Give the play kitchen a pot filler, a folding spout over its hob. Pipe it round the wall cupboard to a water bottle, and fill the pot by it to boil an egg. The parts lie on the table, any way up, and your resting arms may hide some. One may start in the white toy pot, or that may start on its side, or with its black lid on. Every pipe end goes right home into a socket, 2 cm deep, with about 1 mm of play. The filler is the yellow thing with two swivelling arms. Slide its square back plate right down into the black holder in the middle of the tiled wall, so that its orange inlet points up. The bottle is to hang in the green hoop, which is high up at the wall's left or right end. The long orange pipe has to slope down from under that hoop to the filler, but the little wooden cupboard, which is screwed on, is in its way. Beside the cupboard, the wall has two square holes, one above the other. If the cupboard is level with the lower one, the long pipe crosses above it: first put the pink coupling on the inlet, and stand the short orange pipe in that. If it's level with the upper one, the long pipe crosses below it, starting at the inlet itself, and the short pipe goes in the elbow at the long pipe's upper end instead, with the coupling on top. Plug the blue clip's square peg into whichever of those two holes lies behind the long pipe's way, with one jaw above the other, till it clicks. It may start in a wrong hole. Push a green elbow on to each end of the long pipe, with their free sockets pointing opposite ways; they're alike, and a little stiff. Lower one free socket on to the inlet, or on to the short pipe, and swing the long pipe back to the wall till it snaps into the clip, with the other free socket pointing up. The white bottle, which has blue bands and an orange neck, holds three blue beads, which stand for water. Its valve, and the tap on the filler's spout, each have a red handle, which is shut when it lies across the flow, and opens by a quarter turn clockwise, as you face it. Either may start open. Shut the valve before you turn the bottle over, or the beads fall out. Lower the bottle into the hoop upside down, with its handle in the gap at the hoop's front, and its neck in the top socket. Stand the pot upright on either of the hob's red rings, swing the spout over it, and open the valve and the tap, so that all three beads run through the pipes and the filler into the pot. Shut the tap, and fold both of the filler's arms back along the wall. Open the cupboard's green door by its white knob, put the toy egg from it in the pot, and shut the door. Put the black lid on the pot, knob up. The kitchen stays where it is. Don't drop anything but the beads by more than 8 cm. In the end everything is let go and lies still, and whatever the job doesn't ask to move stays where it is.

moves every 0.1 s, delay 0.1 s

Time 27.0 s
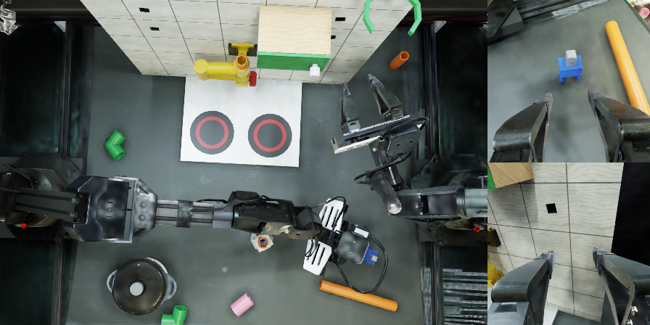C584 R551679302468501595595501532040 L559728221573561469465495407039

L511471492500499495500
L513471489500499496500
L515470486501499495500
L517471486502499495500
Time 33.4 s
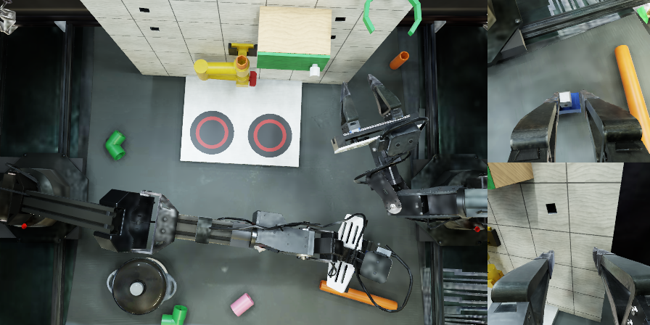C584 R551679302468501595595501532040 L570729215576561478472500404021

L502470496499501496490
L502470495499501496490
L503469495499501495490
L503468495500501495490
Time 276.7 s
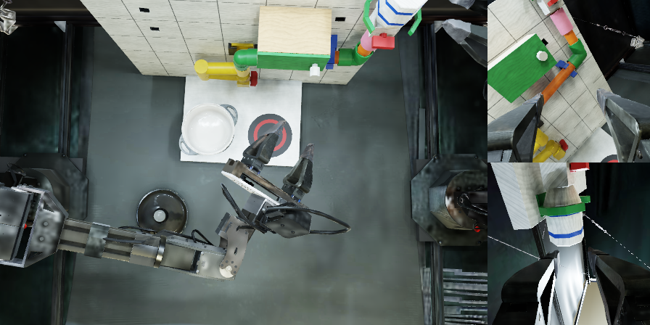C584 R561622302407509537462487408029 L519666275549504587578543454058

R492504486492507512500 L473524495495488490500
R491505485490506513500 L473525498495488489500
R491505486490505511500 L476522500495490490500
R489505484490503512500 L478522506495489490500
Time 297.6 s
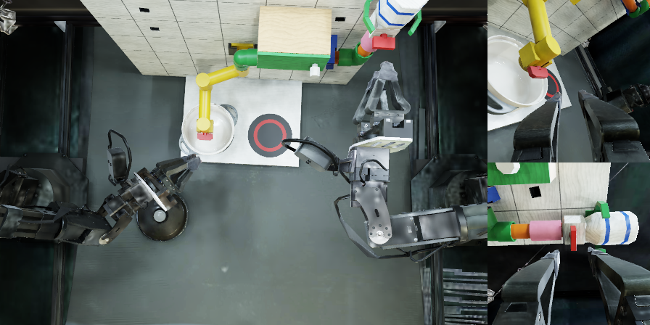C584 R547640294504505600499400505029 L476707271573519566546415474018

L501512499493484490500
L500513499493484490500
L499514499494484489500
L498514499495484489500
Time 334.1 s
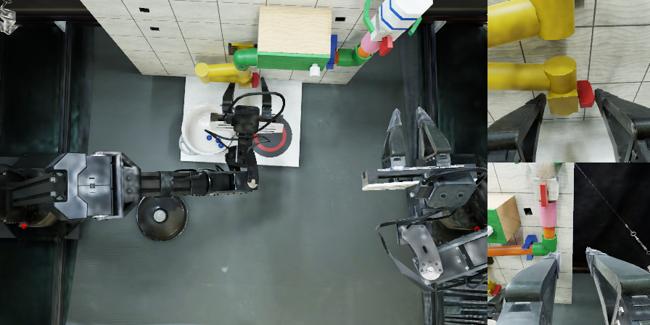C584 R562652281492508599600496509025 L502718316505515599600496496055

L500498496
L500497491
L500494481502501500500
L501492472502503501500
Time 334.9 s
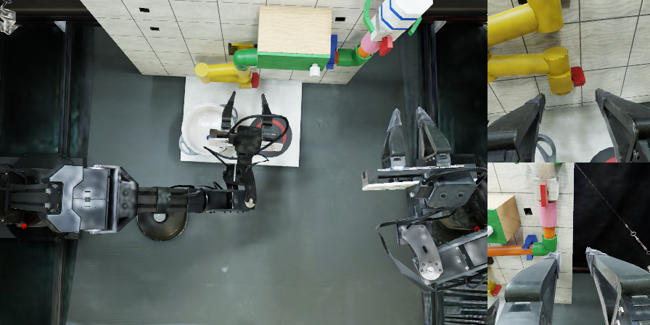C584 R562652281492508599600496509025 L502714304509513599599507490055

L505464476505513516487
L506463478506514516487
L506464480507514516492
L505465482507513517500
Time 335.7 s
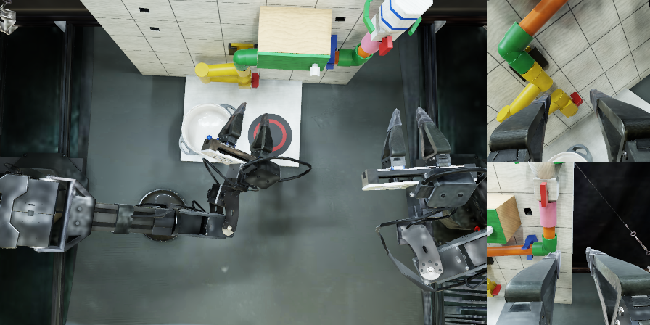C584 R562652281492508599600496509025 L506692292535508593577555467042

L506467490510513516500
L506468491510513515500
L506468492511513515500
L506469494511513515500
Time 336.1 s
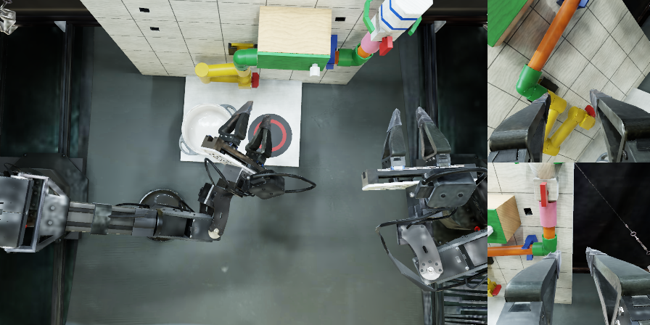C584 R562652281492508599600496509025 L508683290547506588557574465042

L507469495512513514500
L508470497512512514500
L508470501513511514500
L508470503513511513500
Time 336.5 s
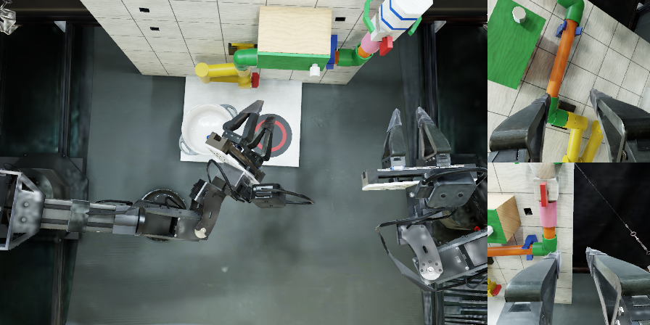C584 R562652281492508599600496509025 L511675289557504582538587469042

L510471504513511513500
L511472505514511513500
L514472505514512512500
L515470505514512511500
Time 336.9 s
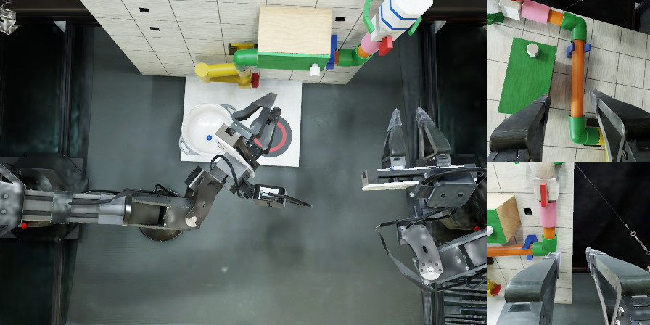C584 R562652281492508599600496509025 L515668290567503574517597481042

L515470505513510509500
L515471504512509507500
L512476503509507504500
L509479502506505502500
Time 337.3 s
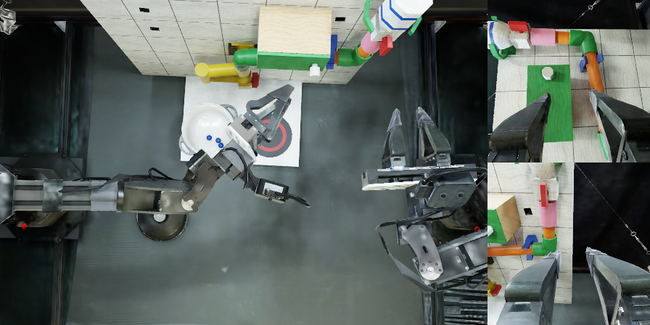C584 R562652281492508599600496509025 L520662292575502566501600496042

L505483501503502500500
L502486500
L500488501500500497500
L500489499500501497500
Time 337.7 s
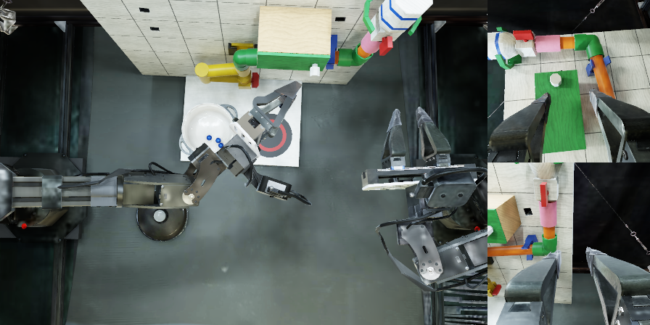C584 R562652281492508599600496509025 L521661293576502565499600498042

L500490499500501497500
L500490500499500497500
L499490500499500497500
L500491500499500497500
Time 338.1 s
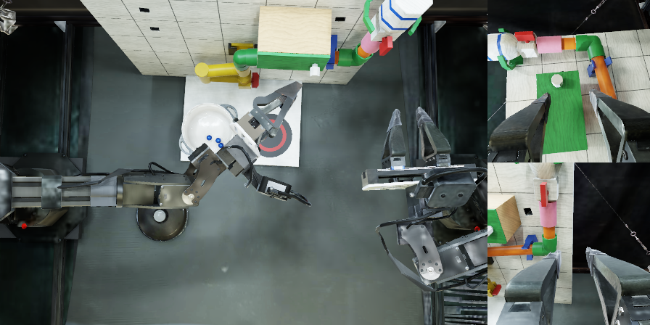C584 R562652281492508599600496509025 L521660292576502565499600498042

L499490500499500497500
L499490501499500496500
L499490501499500496500
L500491500499500497500
L499491500
L499491501499500497500
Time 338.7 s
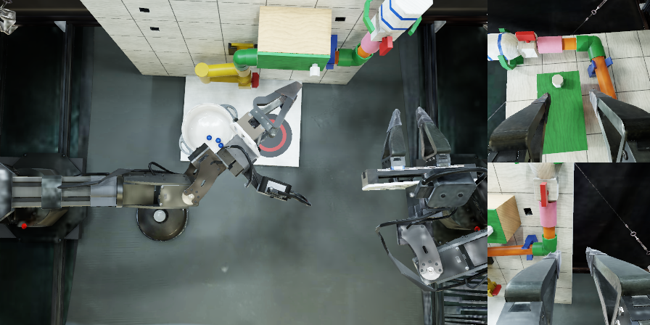C584 R562652281492508599600496509025 L521660292576501565500600498042

L499491501
L500491501
L499491501
L499491500
L499491500
L499491500499500497500
L500492500
L499491500499500497500
L499491500499500497500
L500491501
L499490500
L501490501
L503489503499500497500
L508487507499499497500
L511487510500499497500
L510492508
L510495508
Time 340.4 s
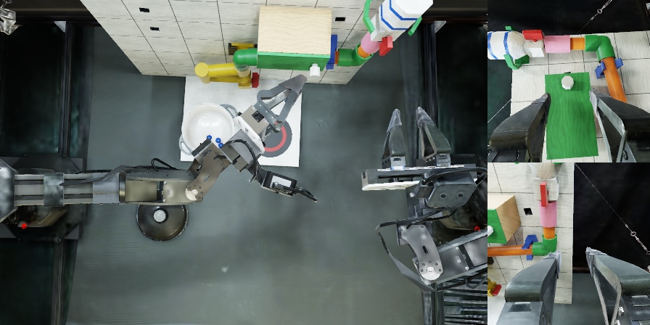C584 R562652281492508599600496509025 L523657295576500565502600498042

L511494506500500498500
L511495507
L509495506
L509496505499499498500
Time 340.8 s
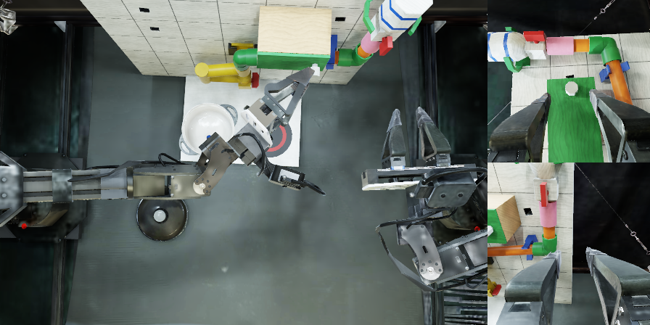C584 R562652281492508599600496509025 L526656297576499566503600499042

L508496506
L507496505
L506498505
L506498504
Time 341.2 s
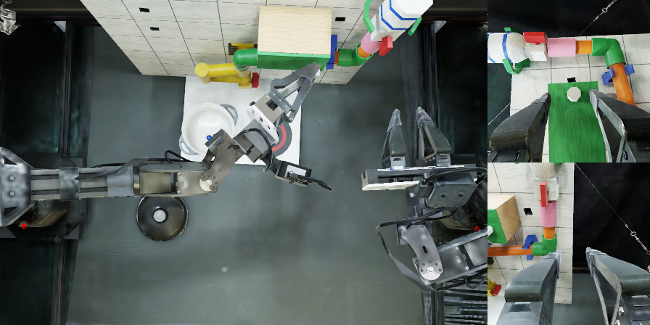C584 R562652281492508599600496509025 L528656298575499566503600498042

L504496502
L503497501
L503497501500500498494
L503498501500500498494
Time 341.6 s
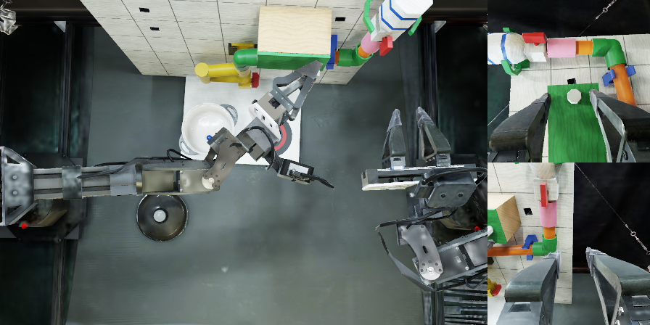C584 R562652281492508599600496509025 L528656299575499566503600499040

L503497500500500498488
L502497500499500498488
L502497501499500498488
L502497501499500498488
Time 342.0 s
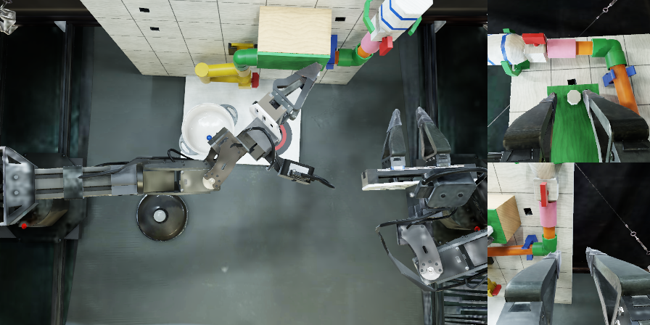C584 R562652281492508599600496509025 L528656299575498566503600499023

L502497500499500498488
L502496500499500498489
L501494500499500498491
L501493500500500498492
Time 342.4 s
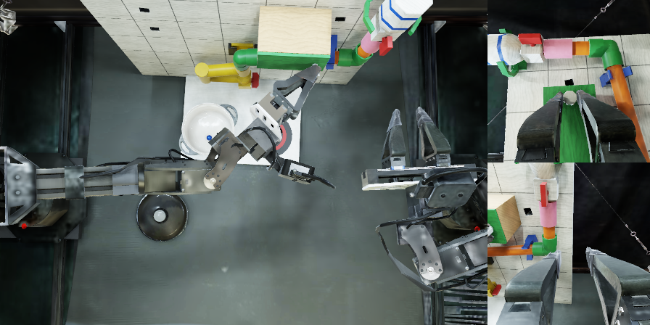C584 R562652281492508599600496509025 L529657299575499566503600498014

L501493501500500498495
L501493501500500498495
L501493501500500498504
L501493501
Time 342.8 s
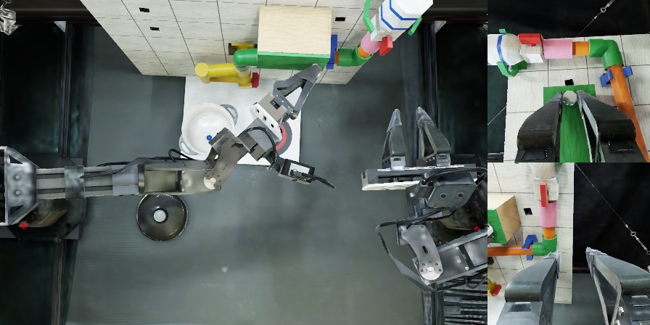C584 R562652281492508599600496509025 L529657299575499566503600498014

L501493501
L501493500
L501492500
L501494501
L501494501
L501493501
L501493499
L500494496
L498494491500502498500
L496494485500503499500
L491494478500503499500
L486495472499504499500
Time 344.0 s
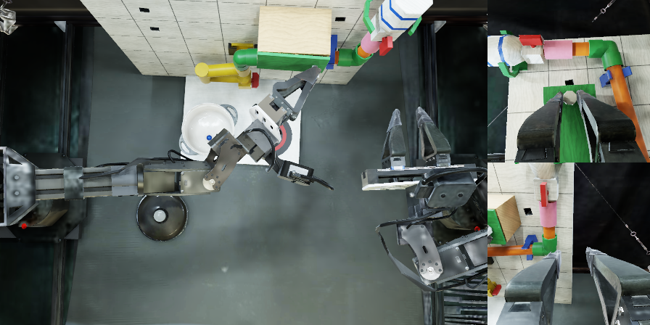C584 R562652281492508599600496509025 L528657296576499565502600499014

L480494471500504498500
L476496472500504498500
L472495476500504498500
L470497480499504499500
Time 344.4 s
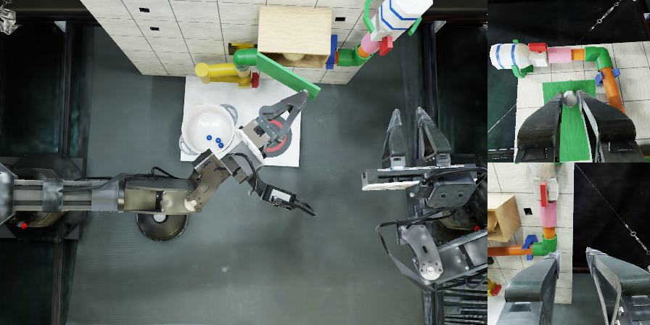C584 R562652281492508599600497509025 L522657286579499561502600499014

L467497485499504499500
R499500500 L466497489500504498500
R490501499500501500531 L465499495500504499500
R481501499501501501531 L464499499500503499500
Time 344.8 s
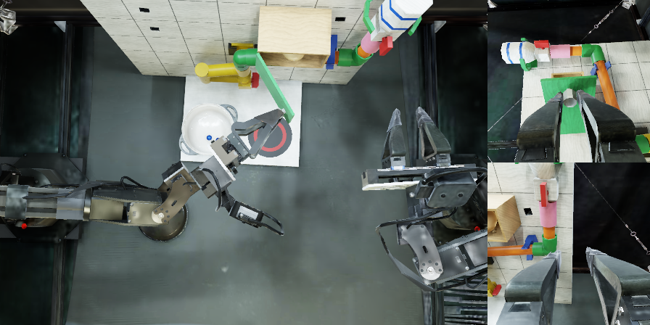C584 R561652281492507599600497509045 L510657281583499556502600499014

R468503498501502501519 L466499504499503499500
R462503500502502501500 L468499509
R468502501 L475499508499502499500
R467501504502502501500 L477500512
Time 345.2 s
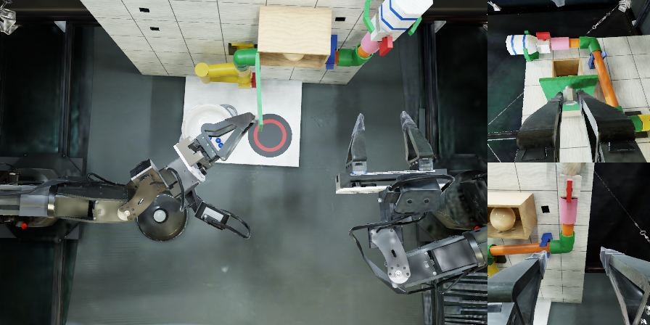C584 R550653280493506600600496508055 L502657281585499552502600498014

R463501505502503502500 L477500515500501499500
R467501507501503502500 L480501515
R467501510501502501500 L484500515499500500500
R466500513501502502500 L487500514
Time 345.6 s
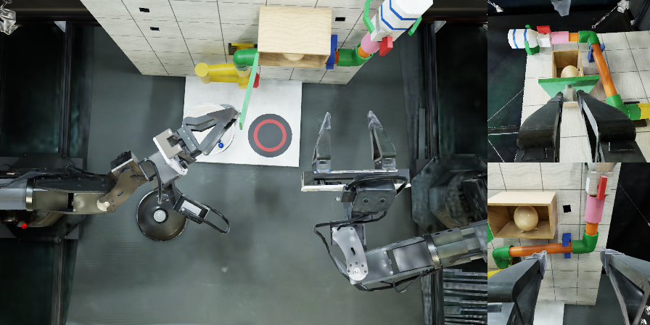C584 R538655281495504600600497505055 L496657283587499549502600499014

R469500514502502502500 L489501513
R473499514 L491500512
R478498514501502501500 L494500511
R482498513 L495500510
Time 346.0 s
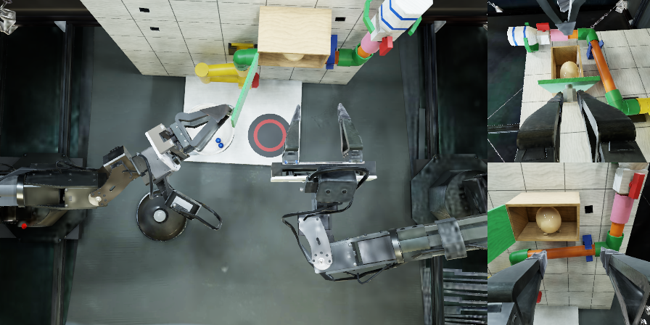C584 R528656285496503600600498504055 L495657283588500548501600498014

R486498512 L496501510
R489497510501501501500 L496499509
R493497508 L496500509
R494497508 L496500509
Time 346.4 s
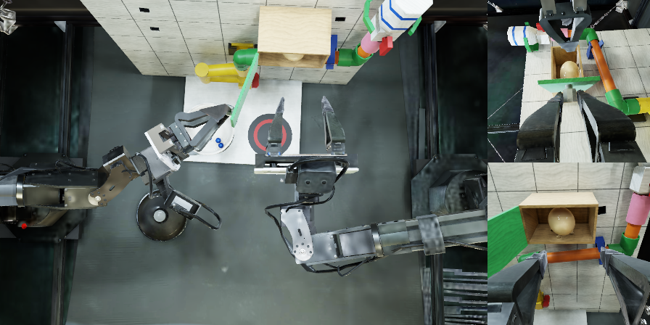C584 R523656287497502600600498503055 L495657284588500548501600498014

R495497508 L496500509
R495496508 L496500510499497499500
R495496508501502501500 L496500509
R495496507 L496500509
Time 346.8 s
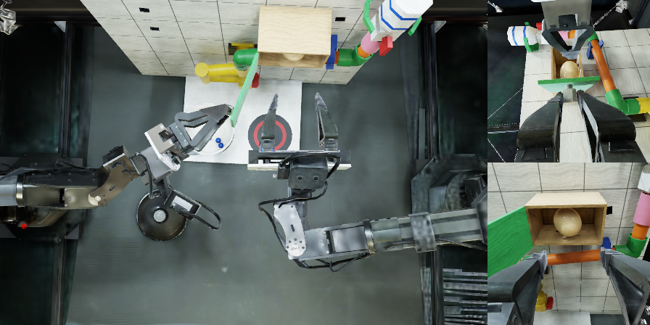C584 R521656289497501600600499503055 L495657284588500548501600498014

R499496507 L496499510499497498500
R501495505 L496500509
R501495504 L496500509
R501496504 L496499510500497499500
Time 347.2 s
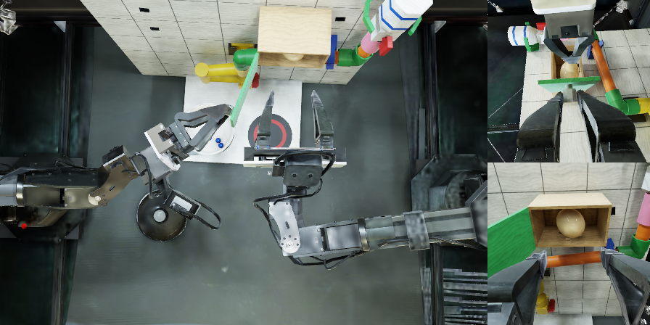C584 R520656289497501600600499503055 L494657284588499548502600498014

R502495504 L496499509
R502495503 L496499509
R502495504 L496499510499497499500
R502496504 L496500509
R502496504 L496500509
R502496504 L496499509
R502495504 L496499509
R502496504 L496500509
R502496504 L497500509
R502496504 L497500509
R502496504 L496499509
R502496504 L497500509
R501496503 L496499509499497499500
R502495503 L496500509
R502495504 L497500509
R502496504 L497500509
R502496503 L497500509
R502496503 L497500509
R502496503 L496499509
R501496502 L497500509
R501496502 L497500509
R502496505 L496499509
R502496508 L495499509
R502496515 L493500510
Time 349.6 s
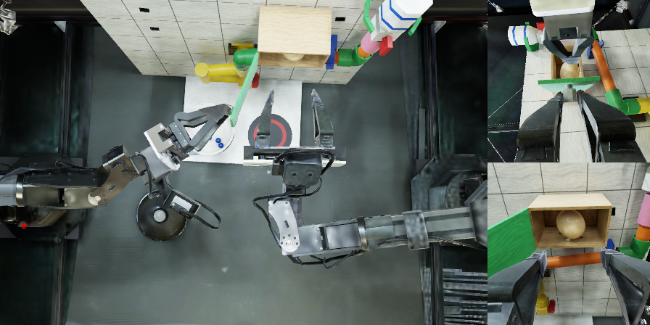C584 R520656290498501600600499502055 L494657284588499548502600498014

R502496520 L492499510
R503496525500501499500 L491500511
R504496528 L491500510
R504496528 L492500509
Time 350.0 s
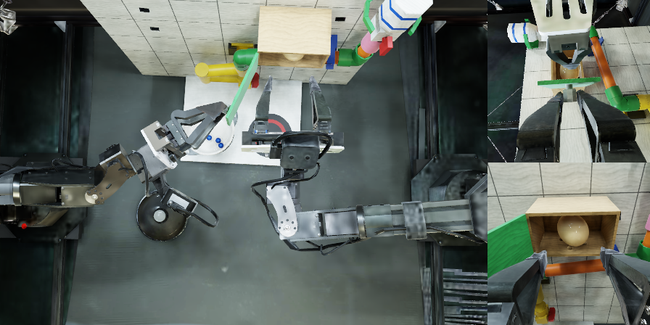C584 R519656299498501600600498502055 L492657285587500549501600498014

R505495526 L494500508
R504495517 L495500507
R505495514 L496500506
R504495514 L497500506
